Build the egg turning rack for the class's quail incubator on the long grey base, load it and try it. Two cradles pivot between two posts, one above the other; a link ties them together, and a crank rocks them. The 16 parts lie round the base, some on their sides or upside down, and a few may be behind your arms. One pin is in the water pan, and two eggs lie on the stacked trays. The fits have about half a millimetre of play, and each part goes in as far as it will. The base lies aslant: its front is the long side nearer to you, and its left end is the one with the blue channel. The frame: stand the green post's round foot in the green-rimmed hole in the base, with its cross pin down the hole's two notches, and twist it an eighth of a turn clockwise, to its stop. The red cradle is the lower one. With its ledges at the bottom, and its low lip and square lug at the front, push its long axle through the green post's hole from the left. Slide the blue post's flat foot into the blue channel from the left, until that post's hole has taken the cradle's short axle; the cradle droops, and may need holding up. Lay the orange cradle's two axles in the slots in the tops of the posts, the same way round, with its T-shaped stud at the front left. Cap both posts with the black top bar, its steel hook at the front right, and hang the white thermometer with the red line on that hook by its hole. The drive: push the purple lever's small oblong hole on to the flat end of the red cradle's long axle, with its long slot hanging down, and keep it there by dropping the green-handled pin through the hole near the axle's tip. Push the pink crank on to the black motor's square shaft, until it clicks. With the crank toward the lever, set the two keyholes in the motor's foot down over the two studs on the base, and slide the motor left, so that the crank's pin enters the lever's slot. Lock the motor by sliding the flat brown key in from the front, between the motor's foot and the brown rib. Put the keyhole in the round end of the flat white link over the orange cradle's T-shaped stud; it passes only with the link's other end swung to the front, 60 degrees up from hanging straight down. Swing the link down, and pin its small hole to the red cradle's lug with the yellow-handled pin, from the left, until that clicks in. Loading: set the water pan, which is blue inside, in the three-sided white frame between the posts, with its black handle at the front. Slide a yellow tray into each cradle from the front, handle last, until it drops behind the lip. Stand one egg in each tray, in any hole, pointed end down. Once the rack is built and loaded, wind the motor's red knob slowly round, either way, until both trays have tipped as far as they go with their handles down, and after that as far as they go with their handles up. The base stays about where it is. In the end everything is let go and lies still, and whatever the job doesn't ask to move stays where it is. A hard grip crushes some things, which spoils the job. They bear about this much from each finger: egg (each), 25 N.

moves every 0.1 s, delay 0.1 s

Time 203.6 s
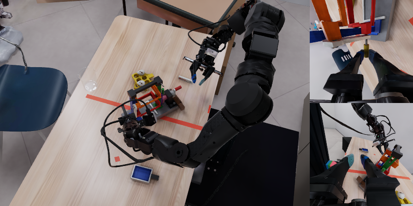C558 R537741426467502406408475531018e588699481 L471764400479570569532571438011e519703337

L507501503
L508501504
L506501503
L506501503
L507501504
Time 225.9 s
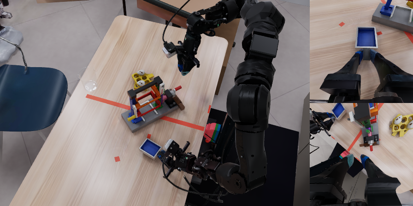C558 R523735434481592467465525590019e575695483 L503779375431552551559500581016e562712324

L508488544502525502490
L505488534502521501490
L498496520501511501490
L492502513502503502490
L494503506
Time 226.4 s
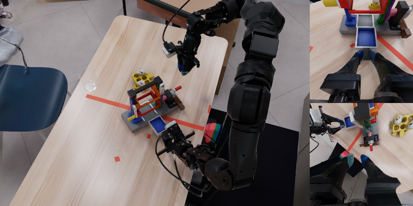C558 R523735434481592467465525590019e575695483 L507777393453551572583500555016e554713325

L497499503
L498496502
L498496502
L498496502
L498498502
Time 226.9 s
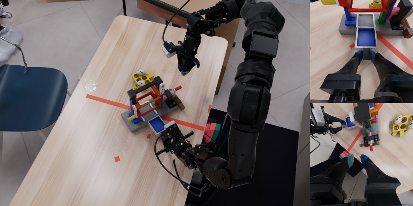C558 R523735434481592467465525590019e575695483 L506778394453550572583500555016e554714327

L499499501
L499498501
hold
hold
L499503502
L497505503
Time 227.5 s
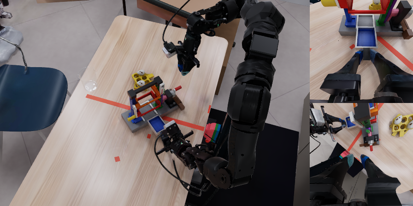C558 R523735434481592467465525590019e575695483 L506777394452550573583500555016e553715327

L496505504499501501490
L497504503
L499502502
hold
hold
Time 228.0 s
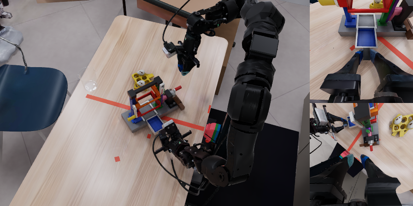C558 R523735434481592467465525590019e575695483 L504779395452550572584501555016e552716329

hold
L499500504
L498500507
L497500507
L496500506
L496500505
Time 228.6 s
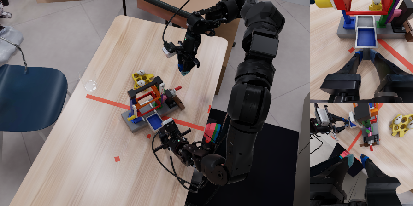C558 R523735434481592467465525590019e575695483 L503779398453550573584501554016e552717331

L496500505
L496501506
L496500506
L497500505
L497500505
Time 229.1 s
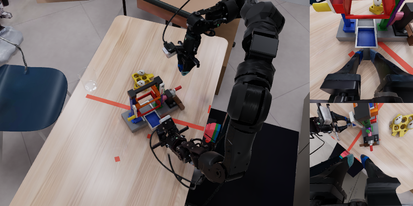C558 R523735434481592467465525590019e575695483 L501779401452550573584501555016e551718333

L497501506
L496500506
L496500506
L496500505
L496500506
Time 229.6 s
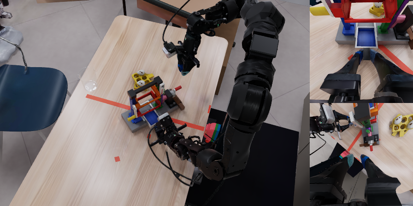C558 R523735434481592467465525590019e575695483 L500779403452550573584501555016e549719335

L497501506
L497500506
L497501505
L496500506
L496500506
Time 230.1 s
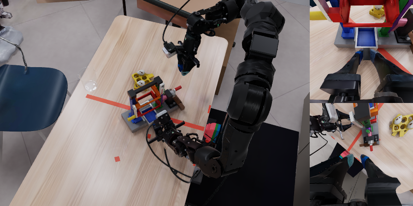C558 R523735434481592467465525590019e575695483 L498779406452550573584501555016e548720337

L496501505
L497501506
L497500505
L496500505
L496501506
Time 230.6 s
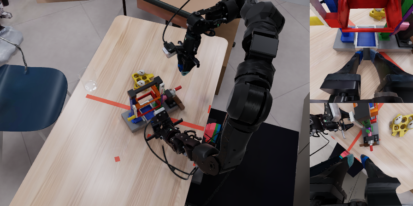C558 R523735434481592467465525590019e575695483 L496779409452550573584501555016e547720340

L497501506
L497501505
L496501505
L497500505
L499500503
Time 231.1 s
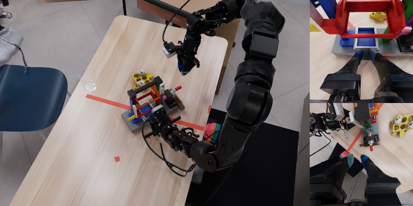C558 R523735434481592467465525590019e575695483 L494779412452549573584501555016e546721342

hold
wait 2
L500500501501500499514
L501499501501500499510
L505494492501499500507
L509490482
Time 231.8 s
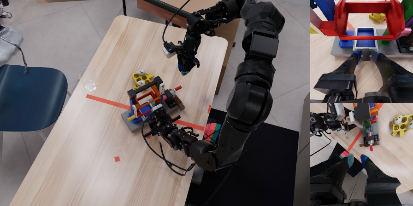C558 R523735434481592467465525590019e575695483 L495778413453549573584500554025e545721342

L491488473508495503489
L471484470518491507489
L455493476514492506486
L447502485507494504491
L459501497505497502500
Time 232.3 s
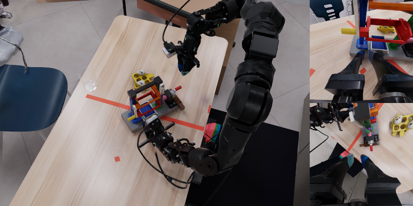C558 R523735434481592467465525590019e575695483 L481772403443528577579495561003e544720341

L478503500
L493505498
L499503499
hold
hold
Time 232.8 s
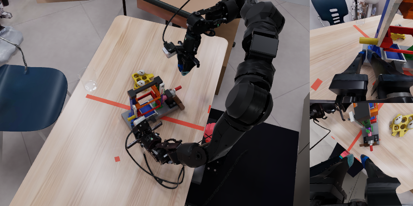C558 R523735434481592467465525590019e575695483 L475773403441527576578495562003e537720347

hold
hold
L499501502
L497502504
L498501505
L498502504
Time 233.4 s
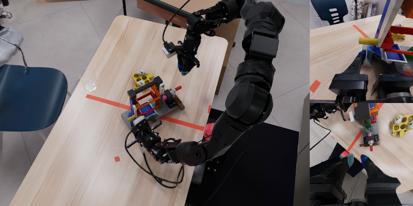C558 R523735434481592467465525590019e575695483 L474773404442527577578494562003e536720349

L497503505
L497501504
L497501503
L497503503
L497502506
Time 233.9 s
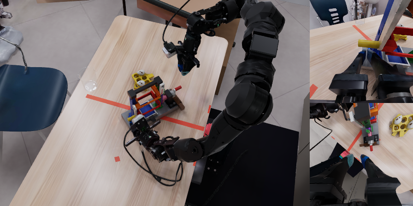C558 R523735434481592467465525590019e575695483 L473774406442527576578495562003e534720352

L497502506
L499502506499500500500
L500502506
L500501504
L502501503
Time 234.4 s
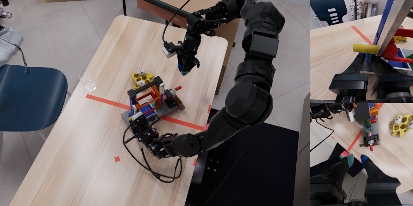C558 R523735434481592467465525590019e575695483 L473774410442527577579494561003e533719356

L505501501500499500500
L504501501
L503501501
hold
hold
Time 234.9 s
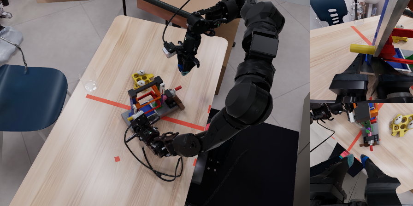C558 R523735434481592467465525590019e575695483 L473774410441527576578495562003e534720356

hold
L504501500
L506502501
L505502502
L503501502
L503501502
L503501502
L503501502
L503501502
L503501502
L502501502
L502501502
L502500503
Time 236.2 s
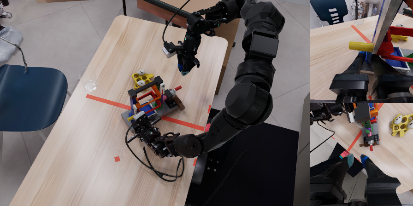C558 R523735434481592467465525590019e575695483 L474775410440527575577495563002e535720355

L501500503
L501500502
R496506503 L500498495
R492513507 L498496487500501499500
R485525520500500500500 L503493479
R481534530500499500500 L505491473
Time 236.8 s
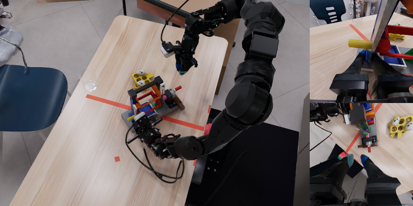C558 R520738436480592467464524590019e575695483 L476775409444528578580493560002e536719351

R478540539502500502507 L515490457494500502508
R477542541503500504507 L525488446489503502508
R478544540503499506507 L538487444484509500517
R477544540504498508500 L546485450481515497514
R478545538505497510506 L544485457482517495519
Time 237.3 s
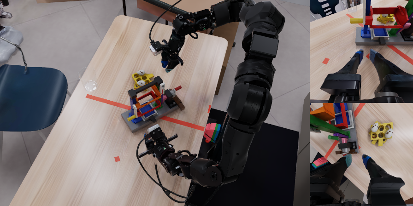C558 R505758458468590470457514589029e572699480 L496771386458548577588502547021e546711325

R478545536505497511500 L539486461484517493513
R484539526504498508500 L525488470489512494508
R488532518504499506500 L512489477493506497500
R490520509502499504500 L501493487497502500500
R495513503 L494496493
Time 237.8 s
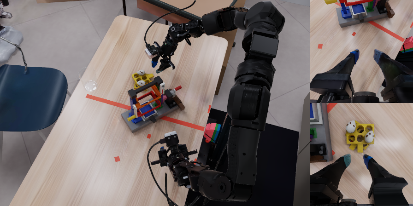C558 R496774469456586475452501587032e566704475 L510767374480564574596498528035e547696312

R497506501 L491497496500498502500
R499503500 L491497496500498502500
L492498496499498502500
L491497495499498503500
R500500498 L493498496
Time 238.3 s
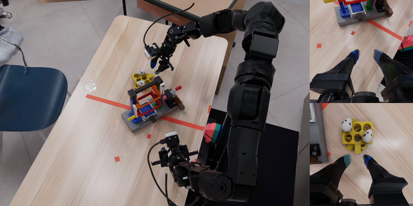C558 R495777470456586475452500588032e563705473 L511767373481564574596498527036e547695311

R500500498 L496499498
L498499499
L498499499
hold
hold
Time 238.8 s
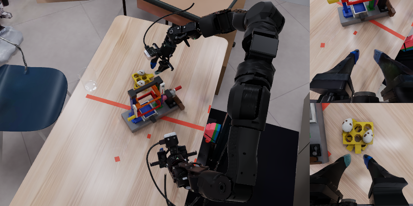C558 R495777470456586475452501588032e563705473 L509767372479564574596499528036e547694311

hold
R498504499
R496507498500499501500
R496509498
R496510500
R496510500
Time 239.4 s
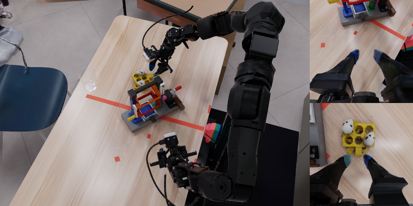C558 R494779468455586474450500587032e560706470 L509767372479564574596500528036e547694311

R496509499
R498507500
R498506501
R499504501500501500467
R500502501500501500467
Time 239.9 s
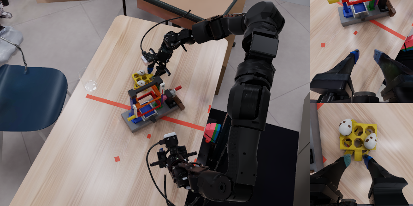C558 R492783467455586474450500587018e555706466 L509767372479564574596500528036e547694311

R501500502500501500482
R501500502500501500483
R501501502500501500483
R501501501500500500483
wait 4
R500497501
R501494501
R504491503500501500490
R507490504
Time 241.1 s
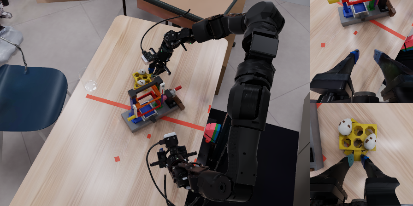C558 R493782468456586475450500587018e558706468 L509767372479564574596500528036e547694311

R520489511500507501490
R532490517500513501490
R550493521500520499490
R558493521499526500490
R564496520499528500490
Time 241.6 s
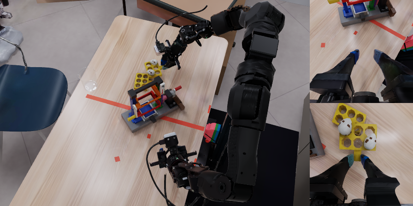C558 R512777479450586490480500598018e579702478 L509767372479564574596500528036e547694311

R564498519499529500490
R564501518499531499490
R565503519500532498490
R563505516500531499490
R560506514499530499490
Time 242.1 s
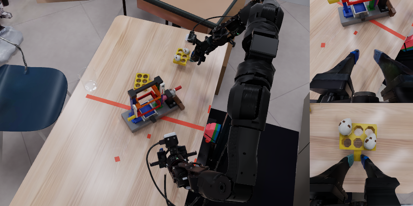C558 R544778491453586520538500592018e600692481 L509767372479564574596500528036e547694311

R553508512499526498490
R546508512501523498490e525503485
R533510508501517499490
R527514502500513499490
R513514501500507500490
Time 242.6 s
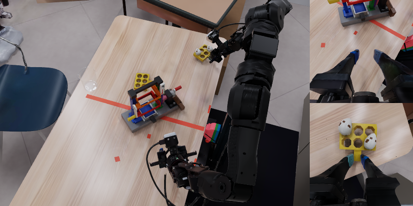C558 R564783495464587534569500573018e608691477 L509767372479564574596500528036e547694311

R504514500e507517485
R499507500e505512489
R499501501
hold
hold
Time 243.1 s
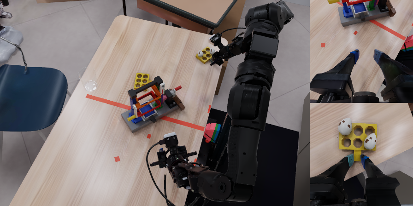C558 R565786495465587535571500571018e610695473 L509767372479564574596500528036e547694311

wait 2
R501499501500500500514
R500498502501500500514
R502492499501500500511
R504487496e512492495
R503483494502495497500e513489496
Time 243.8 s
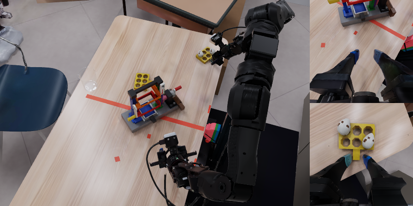C558 R566785495465586536571499571030e611694474 L509767372479564574596500528036e547694311

R502482493503492495500
R496488495506481488500
R491494500510471482500
R488497500511469481500e483498513
R488497501512469481500e485501509
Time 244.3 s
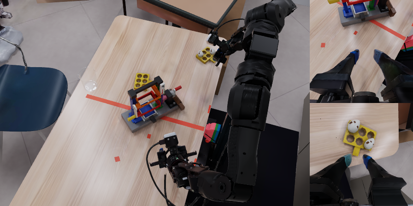C558 R567779494473589537542477588030e610688477 L509767372479564574596500528036e547694311

R488497501512470481505
R488497502511470481500
R488498500511469482500
R489499500511469482500
R490500499511470481500
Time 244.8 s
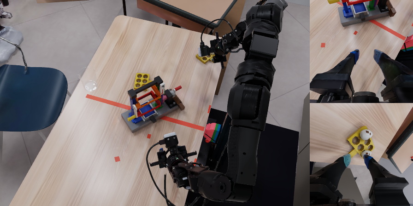C558 R563778496484588545470452582034e603691480 L509767372479564574596500528036e547694311

R488499500511470481500
R488500500511470481500
R489499501511470482500
R490500501511470481505
R490500501512470481505
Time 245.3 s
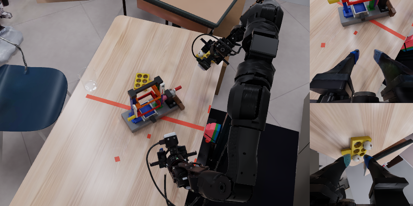C558 R559778496487582555417461539036e598694481 L509767372479564574596500528036e547694311

R489500501512470481505
R490500501511470481500
R489500501510474484500
R490501500509477486500
R491502498506484490500
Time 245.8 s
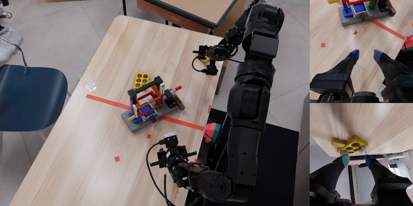C558 R555778497483575564401486490040e594697480 L509767372479564574596500528036e547694311

R492502498503489493500
R493501499501494497500
R496500500
R498500499
R498500498
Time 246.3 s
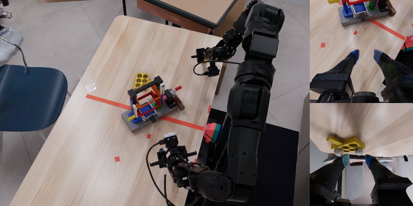C558 R553778497481574565403496476040e592699480 L509767372479564574596500528036e547694311

R498500498
R498500499
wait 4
R498506504
R497512508
R497513513
R498512514
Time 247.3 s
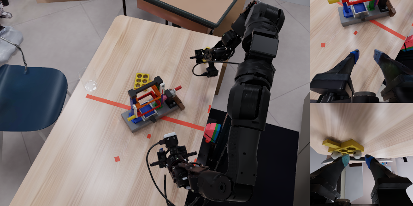C558 R551782499481575564403496476040e590700479 L509767372479564574596500528036e547694311

R499506509501501500495
R500502504501501500495
R500500501500501500493
R500500501500501500493
R500499501500500500493
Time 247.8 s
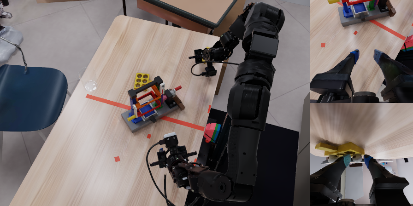C558 R551784501481574564403496476032e589702479 L509767372479564574596500528036e547694311

R500499501501500500493
R501500501500500500493
R501500501500500500493
R501500501500500500493
R500500500500500500495
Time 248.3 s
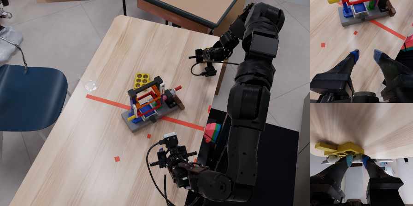C558 R550784501481574564403496476024e589701479 L509767372479564574596500528036e547694311

R500500500500500500495
R500500500500500500506
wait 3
R497490501500501501500
R494480501499502501500
R475477493488509509500
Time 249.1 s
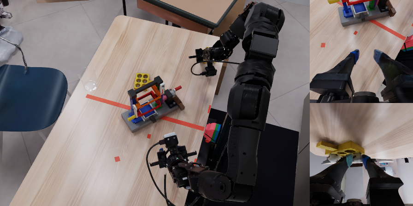C558 R551782501482575564403496477024e589701479 L509767372479564574596500528036e547694311

R456478484478517516500
R447481478474520520500
R450487476473521521500
R453491476473522521500
R453492476472523520500
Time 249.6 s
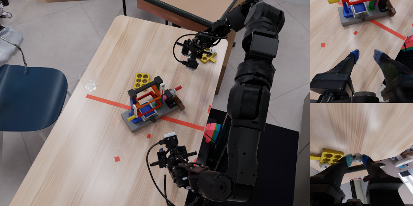C558 R529774489473591532409465522024e587698481 L509767372479564574596500528036e547694311

R457493478472523519500e489507496
R457494479473523520500e489509495
R458496478473523519500
R458497477472523519500
R459499477472523519500
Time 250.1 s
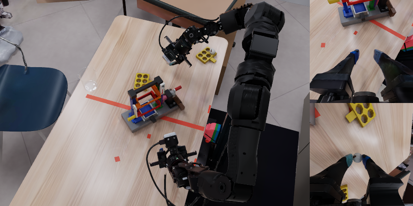C558 R506771476447585500443465574024e581705476 L509767372479564574596500528036e547694311

R460501477472523518500
R463505475472522517500
R464506475473521516500
R473510480480516511500
R479512484487511507500
